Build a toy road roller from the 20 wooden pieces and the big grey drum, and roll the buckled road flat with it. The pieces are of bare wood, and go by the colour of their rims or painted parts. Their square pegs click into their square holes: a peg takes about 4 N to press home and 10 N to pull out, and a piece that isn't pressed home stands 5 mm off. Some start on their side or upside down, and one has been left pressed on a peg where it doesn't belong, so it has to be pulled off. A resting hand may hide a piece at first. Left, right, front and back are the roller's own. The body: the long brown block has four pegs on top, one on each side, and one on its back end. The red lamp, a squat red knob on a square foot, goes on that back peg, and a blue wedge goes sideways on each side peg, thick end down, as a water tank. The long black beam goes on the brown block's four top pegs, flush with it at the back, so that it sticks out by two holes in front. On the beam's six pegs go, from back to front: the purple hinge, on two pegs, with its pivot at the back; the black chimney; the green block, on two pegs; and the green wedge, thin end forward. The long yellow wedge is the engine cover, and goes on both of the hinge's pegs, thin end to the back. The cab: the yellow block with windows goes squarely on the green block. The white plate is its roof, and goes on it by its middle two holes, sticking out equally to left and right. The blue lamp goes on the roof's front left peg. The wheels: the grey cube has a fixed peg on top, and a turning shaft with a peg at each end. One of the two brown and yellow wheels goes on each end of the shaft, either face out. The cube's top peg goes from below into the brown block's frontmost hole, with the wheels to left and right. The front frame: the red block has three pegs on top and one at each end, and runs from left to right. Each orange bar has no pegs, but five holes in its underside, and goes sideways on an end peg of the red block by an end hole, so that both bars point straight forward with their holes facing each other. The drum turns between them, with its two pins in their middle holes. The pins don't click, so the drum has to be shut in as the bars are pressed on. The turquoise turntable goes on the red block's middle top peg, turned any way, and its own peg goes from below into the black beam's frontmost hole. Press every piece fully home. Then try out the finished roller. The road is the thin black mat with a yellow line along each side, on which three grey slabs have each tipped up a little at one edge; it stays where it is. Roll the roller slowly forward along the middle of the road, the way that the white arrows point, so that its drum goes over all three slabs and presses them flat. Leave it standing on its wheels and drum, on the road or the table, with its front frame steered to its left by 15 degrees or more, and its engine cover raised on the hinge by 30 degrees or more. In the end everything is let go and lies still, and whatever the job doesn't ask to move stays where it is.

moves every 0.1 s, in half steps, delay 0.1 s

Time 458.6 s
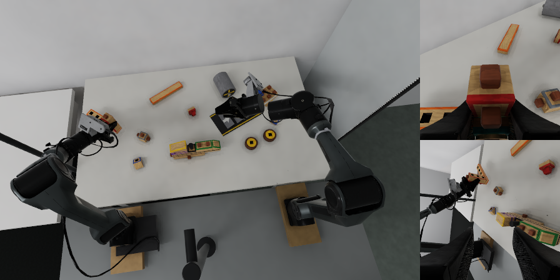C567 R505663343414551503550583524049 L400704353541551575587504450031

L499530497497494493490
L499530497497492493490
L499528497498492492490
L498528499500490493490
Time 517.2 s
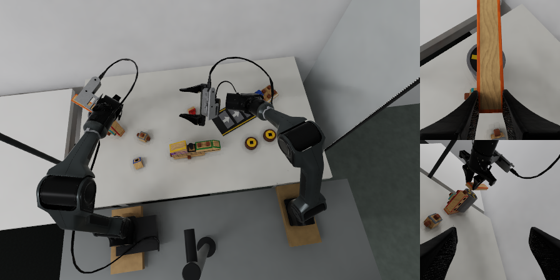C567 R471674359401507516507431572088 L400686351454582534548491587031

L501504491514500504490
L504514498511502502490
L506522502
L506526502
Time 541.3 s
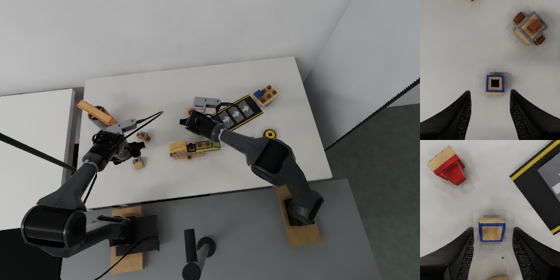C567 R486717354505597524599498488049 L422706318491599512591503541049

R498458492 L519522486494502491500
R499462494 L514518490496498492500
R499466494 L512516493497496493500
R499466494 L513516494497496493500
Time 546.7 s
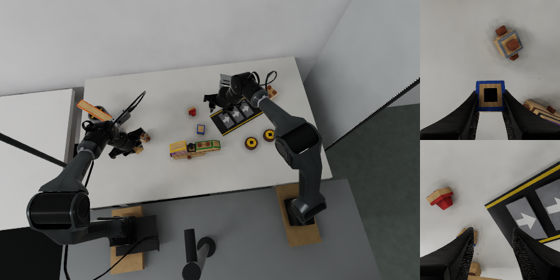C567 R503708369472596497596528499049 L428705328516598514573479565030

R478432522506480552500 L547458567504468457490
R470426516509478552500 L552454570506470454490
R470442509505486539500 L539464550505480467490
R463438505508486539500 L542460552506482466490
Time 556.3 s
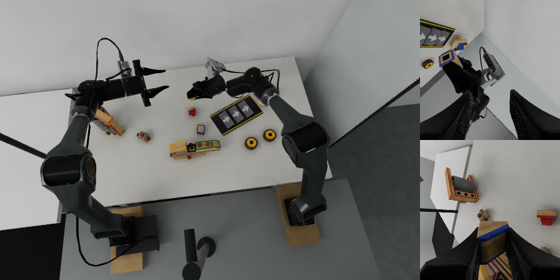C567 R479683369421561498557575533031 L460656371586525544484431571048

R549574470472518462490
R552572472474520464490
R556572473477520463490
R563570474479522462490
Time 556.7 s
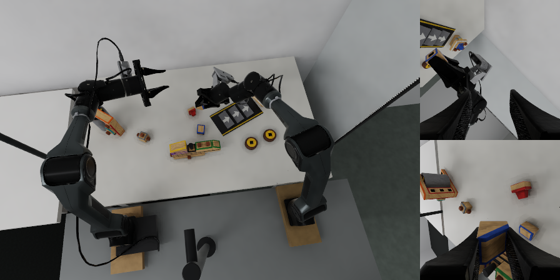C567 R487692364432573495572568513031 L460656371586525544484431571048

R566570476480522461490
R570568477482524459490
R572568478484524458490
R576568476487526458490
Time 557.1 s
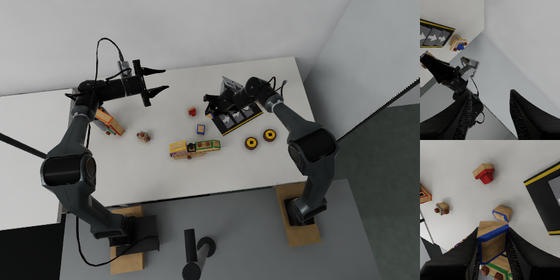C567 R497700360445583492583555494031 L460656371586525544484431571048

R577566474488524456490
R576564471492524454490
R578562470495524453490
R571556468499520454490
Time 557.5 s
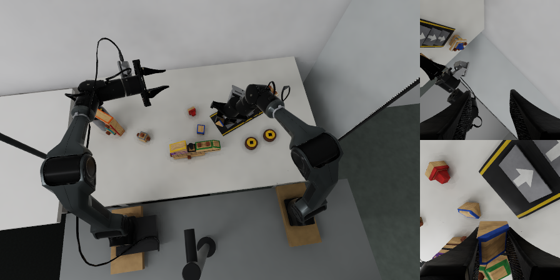C567 R507706354461592491590536476031 L460656371586525544484431571048

R566552469502516453490
R553544475506510458490
R546540478508504462490
R541536482510502466490
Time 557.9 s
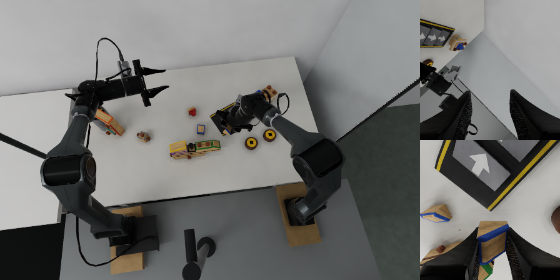C567 R514711346479597492592517465031 L460656371586525544484431571048

R540536483510500466490
R540536486512500467490
R540536490515500467490
R537544498514498471490
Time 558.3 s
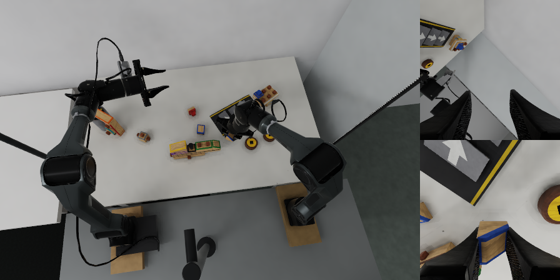C567 R516713341488599493592508462031 L460656371586525544484431571048

R532548507515496477490
R526542515515492481490
R522540522513492484490
R521538523512490486490
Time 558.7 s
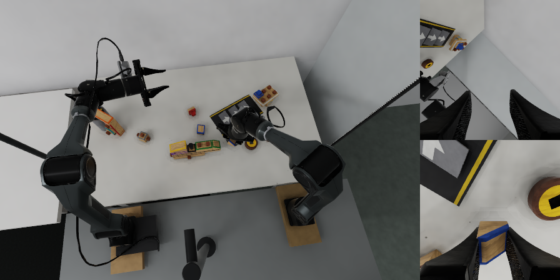C567 R518717338494600495591503459031 L460656371586525544484431571048

R521538523512490486490
R522544522510490485490
R520546520510490485490
R520542520510488485490
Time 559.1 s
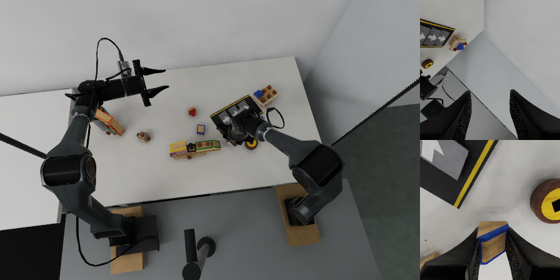C567 R518718339494600496591504459031 L460656371586525544484431571048

R520540520510488485490
R521540519510488485490
R521536519510488485490
R521534519509488487490
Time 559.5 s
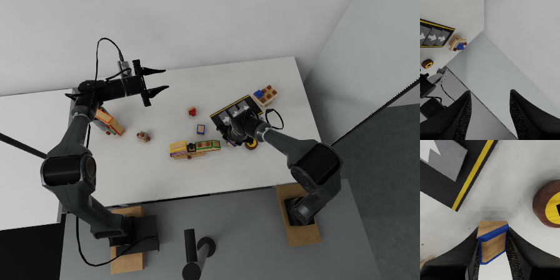C567 R518720339494600496591504459031 L460656371586525544484431571048

R521530519509490487490
R521530519509488487490
R521530519507488486490
R521530519509488487490
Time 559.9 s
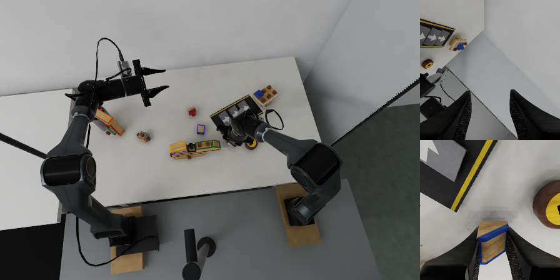C567 R518721339494600496591504459031 L460656371586525544484431571048

R519524518509490487490
R514512514507492490490
R509504511504494493490
R506500506
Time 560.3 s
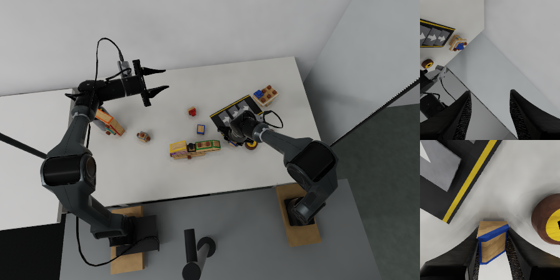C567 R520724340499600499593500462031 L460656371586525544484431571048

hold
hold
hold
hold
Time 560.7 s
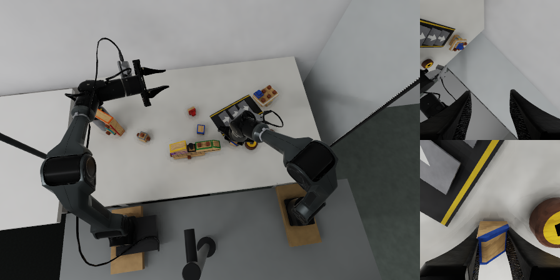C567 R521724341500600499593500463031 L460656371586525544484431571048

R498500499500500500519 L479478496502492501500
R500500500500500500519 L458458494504486501500
R500500500500500500516 L444444494504482501500
R499464502 L428434489505478503500
R496428502 L418426482505476503500
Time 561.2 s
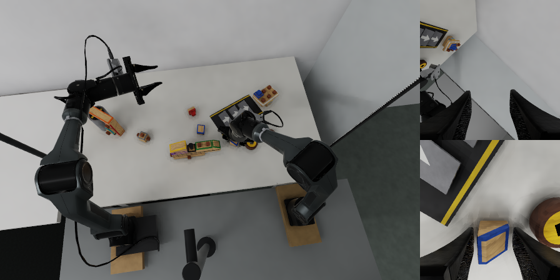C567 R521724341500600499593500463049 L454649370583523551479429567048

R479422510504490505500 L421428479504476505500
R466430516506482509500 L428432479504476505500
R455448521508474510500 L438444478504478505500
R440456525510468514500 L460468488501486503500
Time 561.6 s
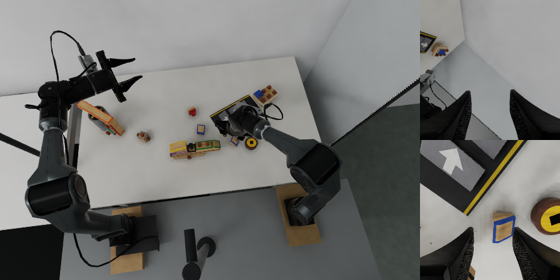C567 R517714344498600502595503469049 L441636366575523562472426561048

R429460528511464517500 L477488499499492502500
R446476517507474512500 L487504508
R439478520510472514500 L492508509
R429474528513468516500 L493508510
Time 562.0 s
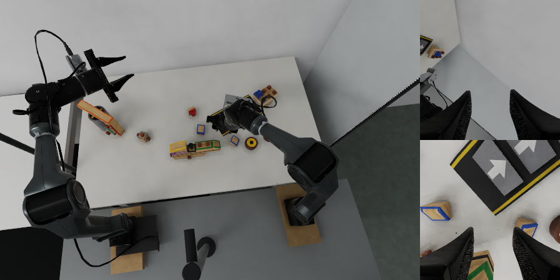C567 R508710348491599506599509487049 L438632364572523565470426560048

R439476524512474515500 L493508510
R431472529515472517500 L493506510
R424468531517470521500 L494508508
R411462537523464523495 L496508507
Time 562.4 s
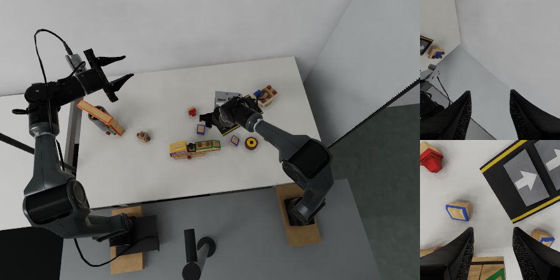C567 R501708352486599509599514502049 L438632364572523565470426560048

R404456540525460524495 L497504505
R404452540528460523494 L497502505
R405448538530460524500 L498502503
R405446535530462524495
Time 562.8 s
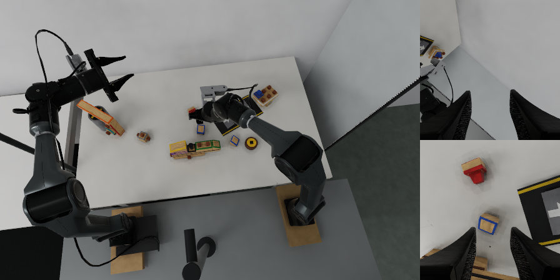C567 R487706358475596515594520528042 L437633364572523565470426560048

R404442533531462525500
R402440529534464525495
R402438524534464525500
R400436518536464526500
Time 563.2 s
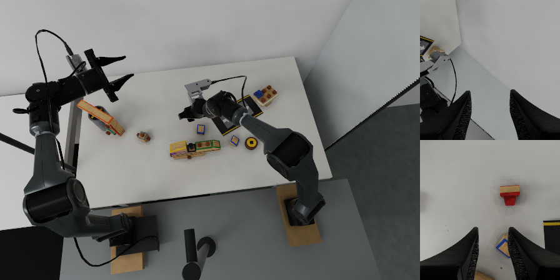C567 R477705361467592519585520548037 L437633364572523565470426560048

R397434511536464526500
R394436502536464526500
R391436495535466528500
R392440482533468526500
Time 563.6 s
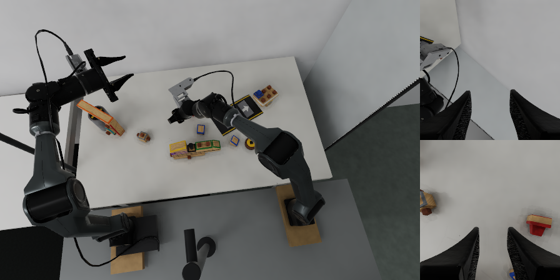C567 R462705361457587523569515571036 L437633364572523565470426560048

R395442474530470527500
R412440478526478527500
R415438473525480528500
R417438469525480528500
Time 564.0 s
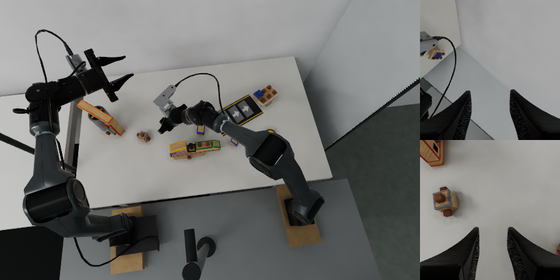C567 R451708355451584523555510583036 L437633364572524565470426560048

R416436468523482527500
R434432480518488527500
R442430486516492527500
R448428492516496527500
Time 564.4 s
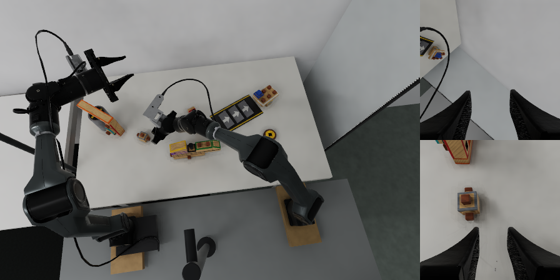C567 R443711348446581522543505590036 L437633364572524565470426560048

R448426492516496527500
R451426491514496526500
R456424495512498525500
R460422500510500525500
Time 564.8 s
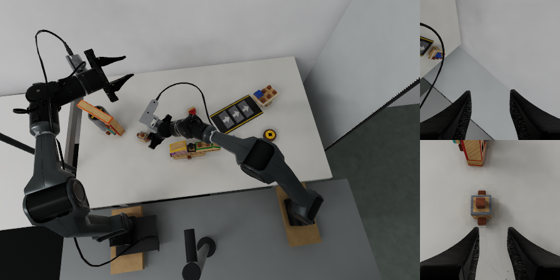C567 R438713344444580521537501593036 L437633364572524565470426560048

R460420502510502525500
R462420504510502525500
R462420504510502525500
R463418505510502525500
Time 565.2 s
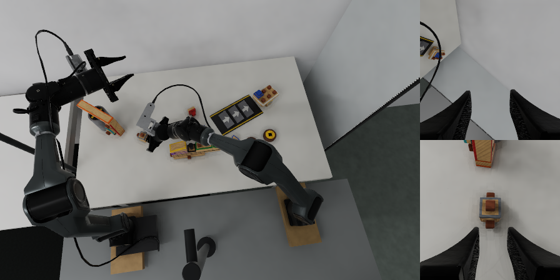C567 R436713342443579521534500594036 L437633364572524565470426560048

R468416508508504527500
R471416512507506526500
R474416514505508525500
R477418513505508525500
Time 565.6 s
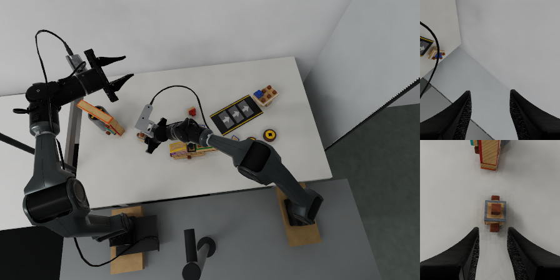C567 R435713341441578521531498595036 L437633364572524565470426560048

R477418513505508525500
R477418513505508525500
R481426511503506521500
R487442508505504515500
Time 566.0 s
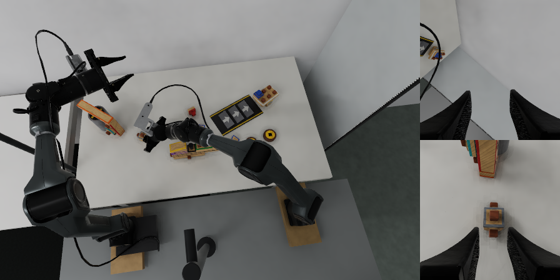C567 R433708342437574523534500594036 L437633364572524565470426560048

R492464504503502509500
R497482505
R499496502
hold
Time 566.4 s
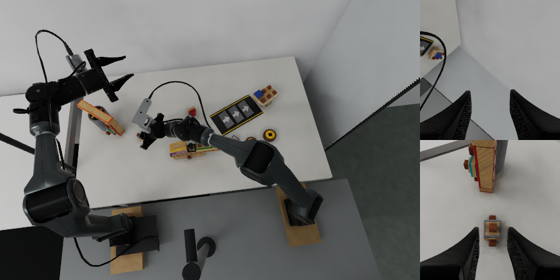C567 R431704343434571525535500594036 L437633364572524565470426560048

hold
R489518505
R479532510
R476538511
R481548507
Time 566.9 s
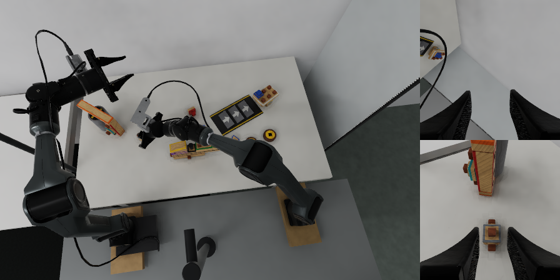C567 R429705344433570525535499594036 L437633364572524565470426560048

R483546503
R485536505
R486530503
R491522503
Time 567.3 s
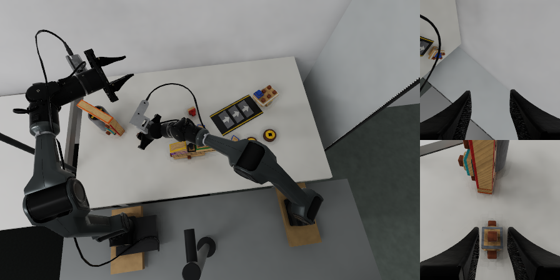C567 R427710345434571525535500594036 L437633364572524565470426560048

R492522502
R492522502
R489524502
R493520500
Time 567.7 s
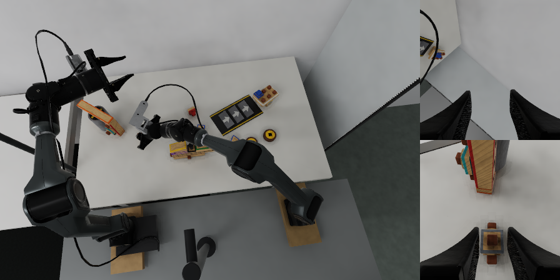C567 R426712346434571525535499594036 L437633364572524565470426560048

R496516499
R497514501
R497512501
R498510499
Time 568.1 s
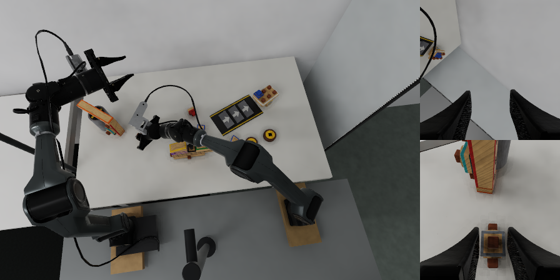C567 R425714346434571525535500594036 L437633364572524565470426560048

R500510500
R500510500
R500510500498502499464
R500508500498502499464
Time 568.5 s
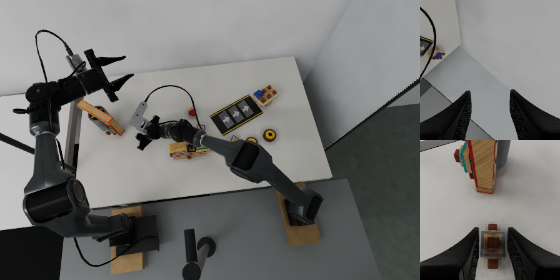C567 R425714346434571525535500594029 L437633364572524565470426560048

R500506500500502500479
R500504500500500500489
R501504498500500500489
R503504499501498498489
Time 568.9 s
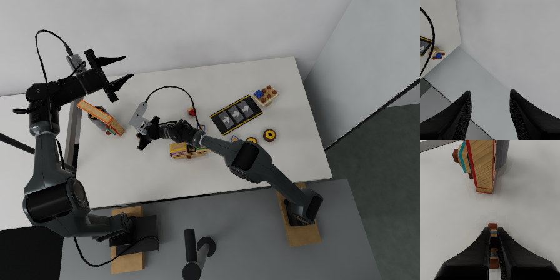C567 R425714346434571525536501593012 L437633364572524565470426560048

R503504499
hold
hold
hold
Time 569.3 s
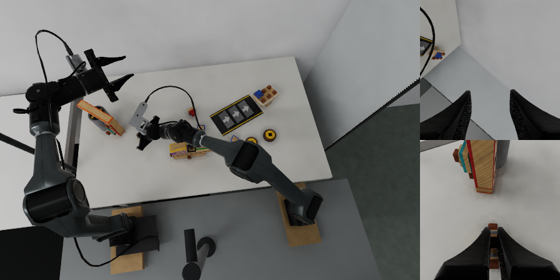C567 R424714346434571525535500593012 L437633364572524565470426560048

hold
R506474509496504502490
R509446515495506504490
R510440518495508504490
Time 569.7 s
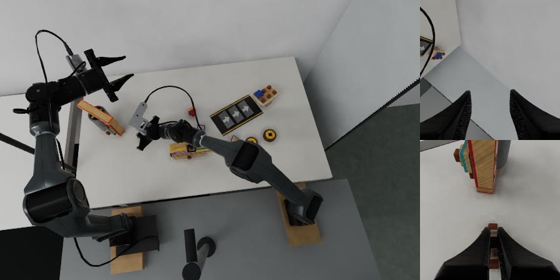C567 R425714346434571525535500593012 L437633364572524565470426560048

R518432541493514507490
R527430561490520512490
R533436570487522513490
R539440576486526514490
